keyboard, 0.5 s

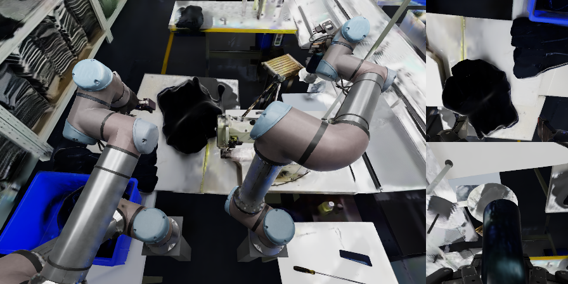R 491 561 866, 13 71 70, -98 0 18, 53. L -280 581 529, 1 89 46, -100 1 -1, 87. Camera 1097, 0 83 55, 100 0 0

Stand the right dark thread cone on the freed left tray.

R> d1 f26 s1 x40
